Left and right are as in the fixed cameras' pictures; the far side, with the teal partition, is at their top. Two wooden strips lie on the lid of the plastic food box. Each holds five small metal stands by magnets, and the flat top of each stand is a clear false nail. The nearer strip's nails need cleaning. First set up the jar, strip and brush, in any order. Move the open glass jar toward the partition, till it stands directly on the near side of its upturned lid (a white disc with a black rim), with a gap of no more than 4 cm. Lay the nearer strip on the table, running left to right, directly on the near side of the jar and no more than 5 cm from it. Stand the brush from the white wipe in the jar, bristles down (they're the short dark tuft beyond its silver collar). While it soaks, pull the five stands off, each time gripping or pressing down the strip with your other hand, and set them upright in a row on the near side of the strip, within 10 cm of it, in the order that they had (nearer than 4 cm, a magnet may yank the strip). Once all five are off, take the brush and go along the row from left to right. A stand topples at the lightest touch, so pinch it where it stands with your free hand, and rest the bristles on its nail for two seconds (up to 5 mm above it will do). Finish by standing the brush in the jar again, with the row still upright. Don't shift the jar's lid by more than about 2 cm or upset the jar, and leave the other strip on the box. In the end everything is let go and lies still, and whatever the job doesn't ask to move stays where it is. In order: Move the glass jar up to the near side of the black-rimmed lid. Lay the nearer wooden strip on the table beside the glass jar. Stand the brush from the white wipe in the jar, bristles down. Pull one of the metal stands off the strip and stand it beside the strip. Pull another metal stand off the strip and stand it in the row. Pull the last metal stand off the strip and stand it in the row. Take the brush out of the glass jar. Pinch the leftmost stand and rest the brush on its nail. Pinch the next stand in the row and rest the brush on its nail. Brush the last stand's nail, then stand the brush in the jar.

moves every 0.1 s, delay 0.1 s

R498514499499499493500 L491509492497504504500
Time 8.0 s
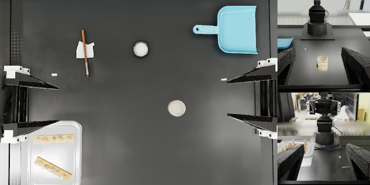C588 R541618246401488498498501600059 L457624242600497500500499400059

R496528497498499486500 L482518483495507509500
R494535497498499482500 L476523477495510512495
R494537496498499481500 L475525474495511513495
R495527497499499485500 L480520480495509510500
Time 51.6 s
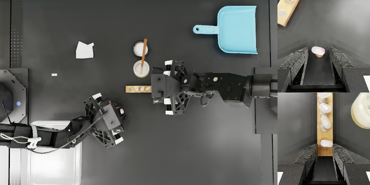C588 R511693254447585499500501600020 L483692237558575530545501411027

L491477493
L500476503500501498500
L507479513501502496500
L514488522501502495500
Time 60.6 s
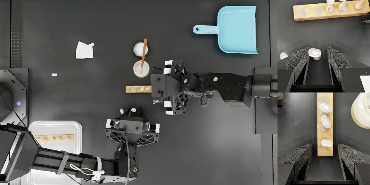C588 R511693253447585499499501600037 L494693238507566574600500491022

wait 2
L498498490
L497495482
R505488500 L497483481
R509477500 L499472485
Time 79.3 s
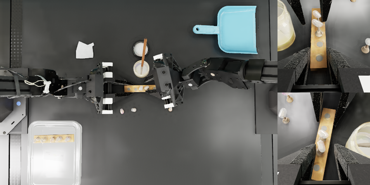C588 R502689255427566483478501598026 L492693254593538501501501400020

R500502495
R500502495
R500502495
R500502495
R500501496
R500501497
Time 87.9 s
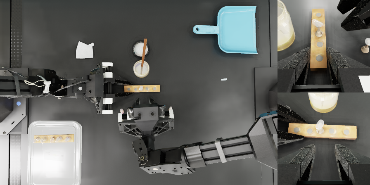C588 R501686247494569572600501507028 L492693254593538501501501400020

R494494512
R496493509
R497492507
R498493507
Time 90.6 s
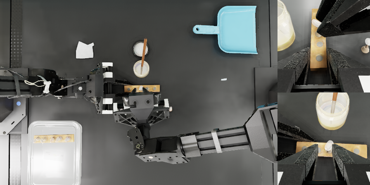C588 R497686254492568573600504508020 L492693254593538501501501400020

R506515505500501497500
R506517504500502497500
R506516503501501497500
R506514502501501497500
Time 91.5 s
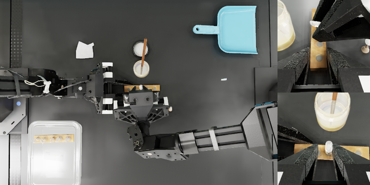C588 R498689255493568573600503507020 L492693254593538501501501400020

R503505501
R502503500
hold
hold
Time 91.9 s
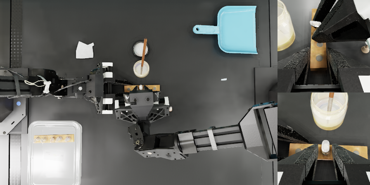C588 R499690256494568573600501506020 L492693254593538501501501400020

hold
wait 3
R500500501500500500487
R500500502500500500487
R500491498499500500495
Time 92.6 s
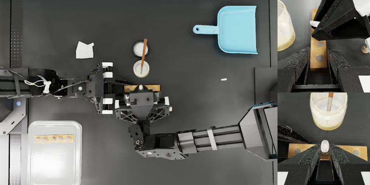C588 R499690256494568573600501506010 L492693254593538501501501400020

R500481495
R502481482
R501481471
R499485459500498503500
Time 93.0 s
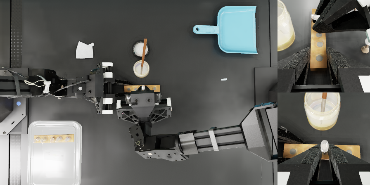C588 R501689253498568574600498505010 L492693254593538501501501400020

R499488458499498504500
R499491467499499503500
R498497476
R498503482
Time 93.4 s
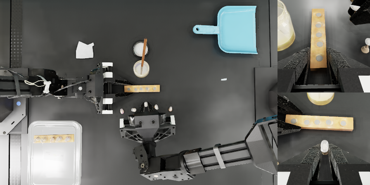C588 R503687242496567574600500506010 L492693254593538501501501400020

R498506484
R497504487
R496504491
R496505495
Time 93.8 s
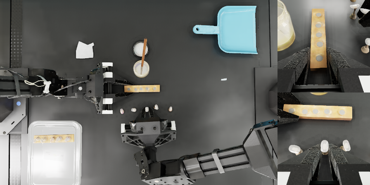C588 R504689239496567574600499506010 L492693254593538501501501400020

R496506496
R496506496
R496505496
R496505497
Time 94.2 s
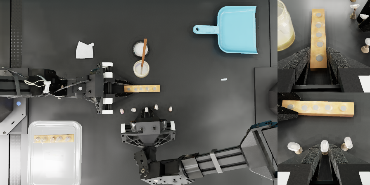C588 R503692239496568574600500505010 L492693254593538501501501400020

R496505498
R497503498
R497502498
R498502498
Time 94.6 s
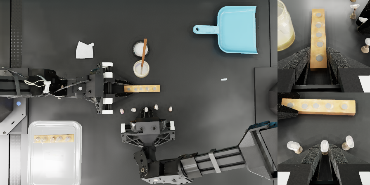C588 R503693239496567574600501505010 L492693254593538501501501400020

R498502498
R498502498
R498502498
R498501498
R498501498
R498501498499499501513 L500501499500500500519
R498501498499499501513 L500500499500500500519
R499502498499499500509 L500500500500500500515
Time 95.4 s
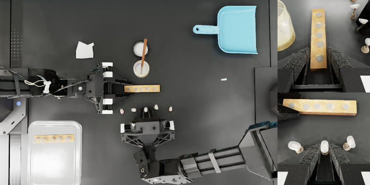C588 R502693239495567574600501506020 L492693254593538501501501400036

R500501498
R500502499
R501502499
hold
R501500491 L494487500
R501498484 L489473500
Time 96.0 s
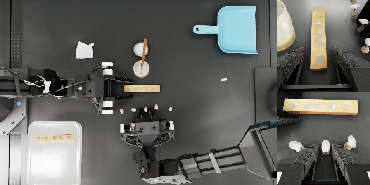C588 R502693238495567574600501506021 L491692254592538501501501400038

R499496478 L489467505498498498500
R497495474 L492469509495496497500
R485495481500496500500 L497477518491491495500
R474494490500493501500 L501482523487488493500
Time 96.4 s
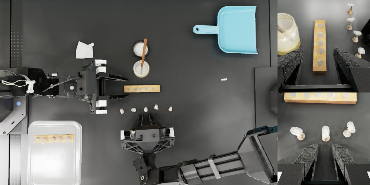C588 R502693232494568573600501507022 L489682256594535503505495400038

R467494498500492501500 L503485526485487492500
R465493501500493501500 L504485527485486491500
R465493503500494501500 L505486528485486491500
R465492505500494501500 L507485528485486491500
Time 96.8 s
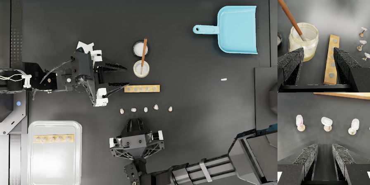C588 R491693230487568572599500517022 L489677264595527513521474406038

R477492504500496501500 L510488527486486492500
R488492503 L513490525486486492500
R494492502 L518495519491491494500
R495492502 L520498514497496497500
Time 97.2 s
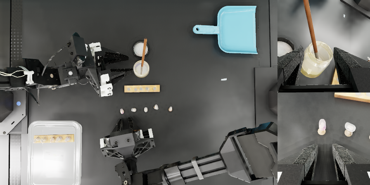C588 R486693230485568572598500520022 L493674272595521524532457416038

R496493502 L519499510
R496493502 L513500508
R497494502 L511500506
R498495502 L511500505
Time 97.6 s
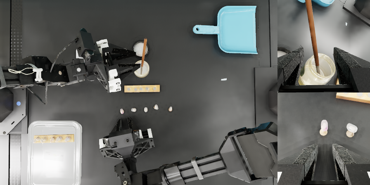C588 R485692230485568572598500521022 L497674274595521525532456416038

R499496502 L511501505
R499497501 L511501504
R499497500 L511501504
R499497499 L511501504
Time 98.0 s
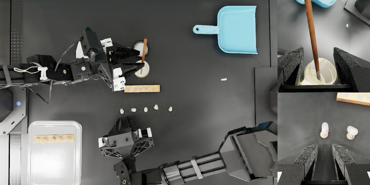C588 R485692231485568572598500520022 L500675275594521525532456416038

R499497499 L510500504
R499497499 L507499503
R500498499 L504498502
L503498502
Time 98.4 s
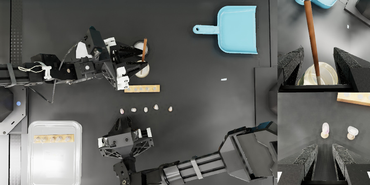C588 R485691231485568572598501520022 L502675275594521525532456416038

L503498502
L503498502
L502499502
L502499501
hold
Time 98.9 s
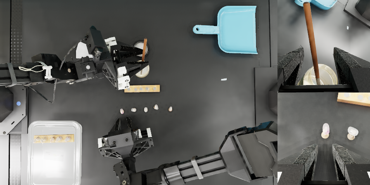C588 R485691231484568572598501520022 L502675276595521525532456416038

hold
hold
hold
L500500500500500500462
L500500500500500500462
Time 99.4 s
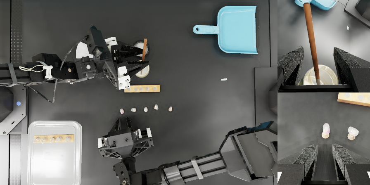C588 R485691231484568572598501521022 L503675276595521525532456416023

L500499500500500500477
hold
hold
hold
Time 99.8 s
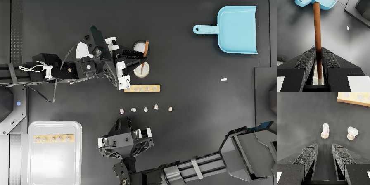C588 R485691231484568572598501521022 L503675276595521525532456416004

L500489503
L499478505
L500468508
L501461508
L501462507
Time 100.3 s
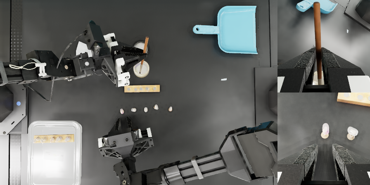C588 R485691231484568572598501521022 L502668278594522525533456416004

L500462505
L492473490
L486483476
L480495465499502497497
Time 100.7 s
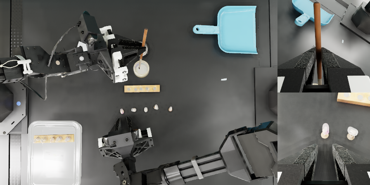C588 R485691231484568572598501521022 L500659278594521527534456417004

L477502459498504497497
L482502472498503497497
R499500507 L481505474497503496497
R498500512 L479507472496503495497
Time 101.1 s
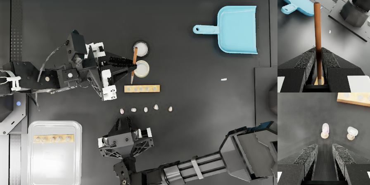C588 R485691231484568572598501521022 L494660267595518523529453417004

R497499515 L480506472496503495497
R498499514 L482505473496503495497
R498499513 L483505478496503496497
R499499509 L485506481497503497497
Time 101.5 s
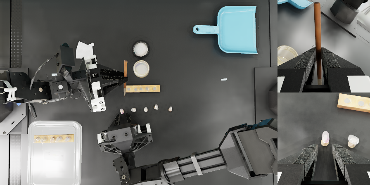C588 R484691234484568572598501521022 L489662258597513520524447418004

R499499507 L487508484497502498497
R499499507 L489508486
R499499506 L492507489
R498500506 L493510492499502501497
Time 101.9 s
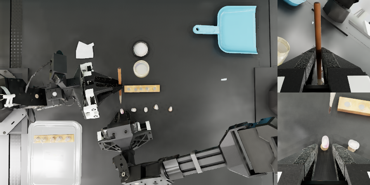C588 R484692236484568572598501521022 L486662254598510518521445419004

R499501505 L494512493
R499501505 L494513494
R500502505 L494512493499501501497
R499502505 L494512493
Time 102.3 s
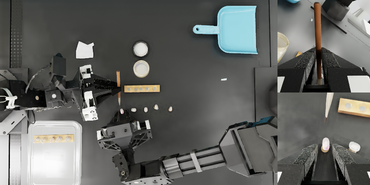C588 R484692236484568571598501521022 L485664253598510518520444419004

R499501505 L495509494
R500502505 L495508496
R500501504 L496506497
R500501503 L496506497
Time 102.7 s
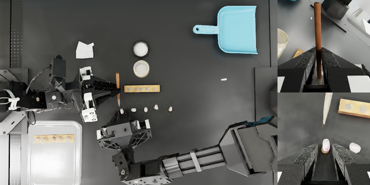C588 R484692236484568571598502521022 L485665252598509518520444420004

R500501503 L496506497
R500501503 L496506497
R500501502 L497505497
L498503498
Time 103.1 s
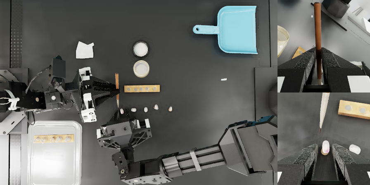C588 R484692237484568572598501520022 L484666252598511517520444420004

hold
hold
hold
hold
R500502500500500500486 L504500498
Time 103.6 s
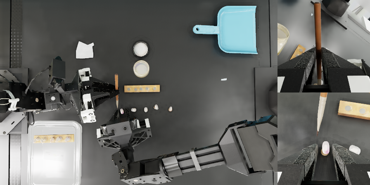C588 R484692237484568572598501521022 L484667252598511517520444420004

R500502500500500500486 L507500496
R500502500500500500493 L508500495
R500503500 L508501496
R500502500 L508503497
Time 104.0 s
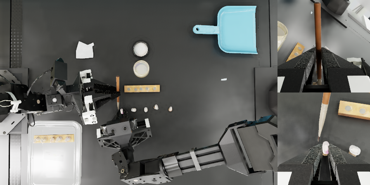C588 R484692237484568572598501521007 L485668250598512517521443420004

R500502500 L508502498
R500502500 L506501498
R500502500 L505501499
R500502500 L504499499
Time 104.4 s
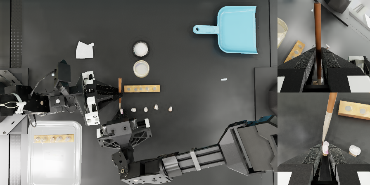C588 R484692237484568572598501521007 L486670250598512517521444420004

R501502500 L504497500
R501502500 L504496500
L504496500
L504496500
R501502500 L504496500
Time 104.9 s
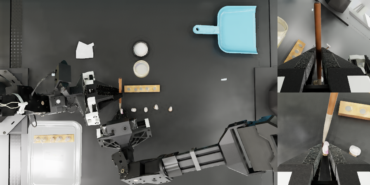C588 R484692237484568572598501521007 L486670250598512517521444420004

L503497500
L502499500
hold
hold
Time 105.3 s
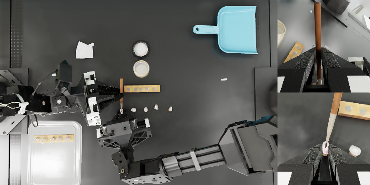C588 R484692237484568572598501521007 L487670249598511517520444420004

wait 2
L500497501
L500494501
L499494501
L499495501
L499499501
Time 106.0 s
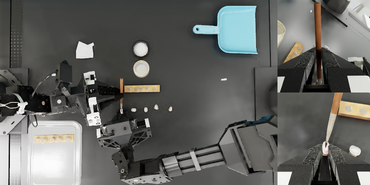C588 R484692237484568572598501521007 L487669249598512517520444419004

L499502502
L499502502
L499502502
L499501502
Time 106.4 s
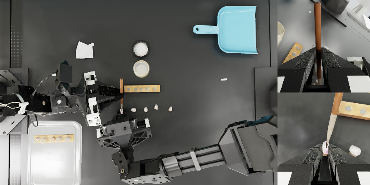C588 R484692237484568572598501521007 L487670249598511516519445419004

L499501502
L498501502
L499500502
L499501502
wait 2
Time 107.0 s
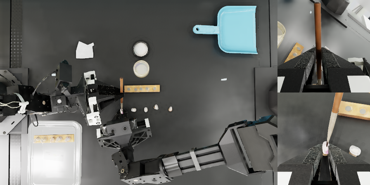C588 R484692237484568572598501521007 L487670250598511517520444420004

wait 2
L499502499
L499503499
L499503499
L500504500
L500504500
L500504500
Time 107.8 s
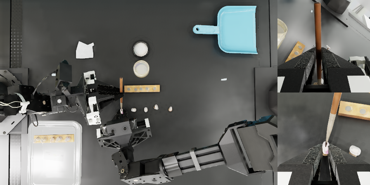C588 R484692237484568572598501521007 L487671250598511517520444420004

L500503500
L500500500
L500500500
hold
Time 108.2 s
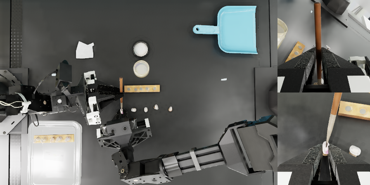C588 R484692237484568572598501521007 L487671250598510517520444420004

hold
hold
hold
hold
hold
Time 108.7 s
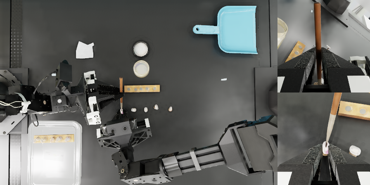C588 R484692237484568572598501521007 L487671250598511517520444420004

hold
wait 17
L500497500
L500494500
L500491500
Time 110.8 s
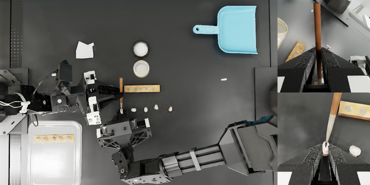C588 R484692237484568572598501521007 L487671250598512517520444419004

L500489500
R501502500500500500516 L500492500
R501501500500500500516 L500496500
R500499500500500500509 L500497500
